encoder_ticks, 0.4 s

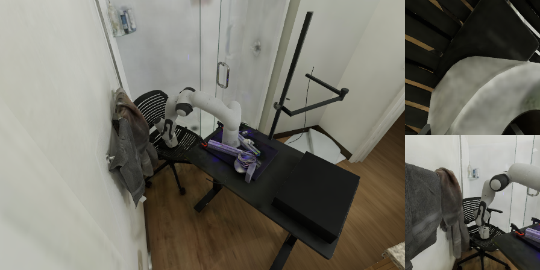R joints -29 65 -17 -98 -3 152 23, 374 -442 -128, -31 -12 -94, -19 -96 19, 35. Camera 559 937 1148, -26 -70 -67, -94 35 0
1713,2789,1857,930,2009,3783,2307,35

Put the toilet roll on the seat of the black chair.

1711,2810,1859,948,2010,3786,2310,0
